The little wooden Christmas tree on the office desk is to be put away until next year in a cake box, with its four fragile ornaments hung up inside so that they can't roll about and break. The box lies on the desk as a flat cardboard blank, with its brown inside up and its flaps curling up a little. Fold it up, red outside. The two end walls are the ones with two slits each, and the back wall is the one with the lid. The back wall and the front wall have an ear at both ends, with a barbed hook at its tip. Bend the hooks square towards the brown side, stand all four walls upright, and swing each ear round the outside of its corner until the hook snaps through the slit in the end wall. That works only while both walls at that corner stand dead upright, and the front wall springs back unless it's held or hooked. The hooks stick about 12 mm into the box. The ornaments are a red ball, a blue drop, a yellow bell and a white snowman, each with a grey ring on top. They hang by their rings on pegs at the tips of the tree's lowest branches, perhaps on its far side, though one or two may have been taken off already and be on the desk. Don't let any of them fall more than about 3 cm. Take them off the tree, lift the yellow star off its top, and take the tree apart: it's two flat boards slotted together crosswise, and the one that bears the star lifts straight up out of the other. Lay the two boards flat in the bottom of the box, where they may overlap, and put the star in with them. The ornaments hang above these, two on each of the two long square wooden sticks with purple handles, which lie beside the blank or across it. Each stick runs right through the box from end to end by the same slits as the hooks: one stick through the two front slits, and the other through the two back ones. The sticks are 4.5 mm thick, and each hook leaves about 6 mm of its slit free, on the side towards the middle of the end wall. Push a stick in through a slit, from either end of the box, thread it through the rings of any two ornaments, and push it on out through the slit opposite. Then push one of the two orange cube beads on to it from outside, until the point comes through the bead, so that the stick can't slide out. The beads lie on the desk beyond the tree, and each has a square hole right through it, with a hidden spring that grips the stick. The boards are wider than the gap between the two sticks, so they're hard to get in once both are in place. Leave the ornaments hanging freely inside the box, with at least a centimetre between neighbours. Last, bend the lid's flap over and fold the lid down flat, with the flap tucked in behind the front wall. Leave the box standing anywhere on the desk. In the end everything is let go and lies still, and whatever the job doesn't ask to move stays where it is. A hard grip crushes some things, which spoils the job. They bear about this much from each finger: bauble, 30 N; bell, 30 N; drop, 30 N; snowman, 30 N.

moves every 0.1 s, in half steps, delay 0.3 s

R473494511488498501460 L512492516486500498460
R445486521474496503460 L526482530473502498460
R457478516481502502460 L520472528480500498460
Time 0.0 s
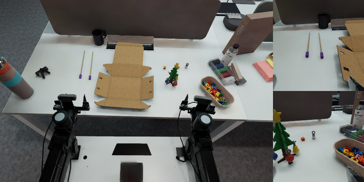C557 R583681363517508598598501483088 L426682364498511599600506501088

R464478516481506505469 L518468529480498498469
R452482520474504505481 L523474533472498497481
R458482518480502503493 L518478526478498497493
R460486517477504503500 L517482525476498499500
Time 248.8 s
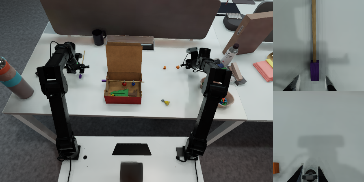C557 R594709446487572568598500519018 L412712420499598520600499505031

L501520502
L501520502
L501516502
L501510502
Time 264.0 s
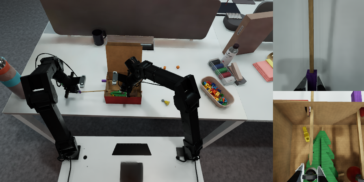C557 R482699383443582501500499600018 L419708383536593501499501400011

hold
hold
R493502498
R486502498
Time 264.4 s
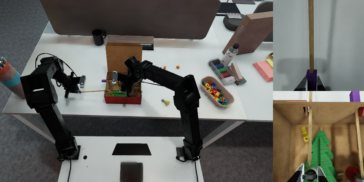C557 R482699383444583502501499600018 L419708383536593501499501400011

R482502499
R483502501
R484504500
R484502500
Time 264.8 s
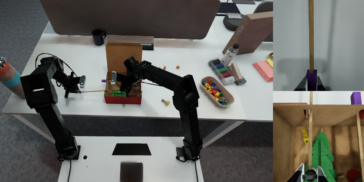C557 R480699383444583502501499600018 L420708383536593501499501400011

R488500501
R488500501
R488502501
R492502499
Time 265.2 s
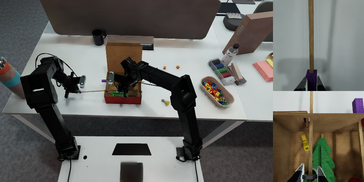C557 R477700383444583502501499600018 L420708383536593501499501400011

hold
hold
hold
hold
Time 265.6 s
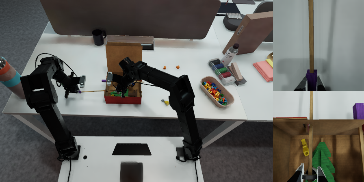C557 R475700383444583502501499600018 L420708383536593501499501400011

R497500502 L517498499
R494500502 L533494500
R493500501 L544490501
R492498499 L547488501
R492500499 L544490501
R490500500 L544490501
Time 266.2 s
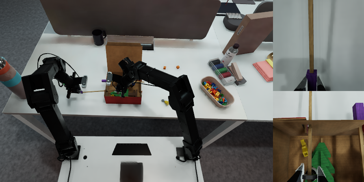C557 R475701383444583502501499600018 L424708383536593500499500400011

R494500502 L527490502
R496500501 L524492501
R496500501 L524492499
R494500499 L528490500
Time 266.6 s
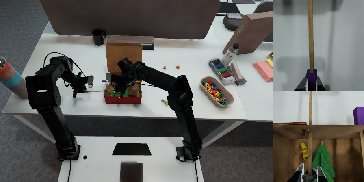C557 R473701383444583502501499600018 L431707383536593500499500400011

L516492500
L513494500
R498500501 L514494502
R496500501 L517492502
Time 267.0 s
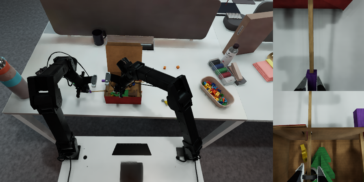C557 R473701383444583502501499600018 L436706383536593500499500400011

L516492500
L516492500
L511494501
R497500500500498500516 L507496502
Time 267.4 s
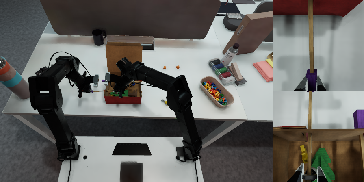C557 R472701383444583502501499600018 L439705383536593500499500400011

R497500500500498500516 L501496502
R499500498500498500511 L501496502
L498496501
L498496501
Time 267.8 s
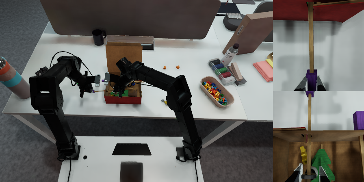C557 R472701383444583502501498600031 L440705383536593500499500400011

hold
hold
hold
hold
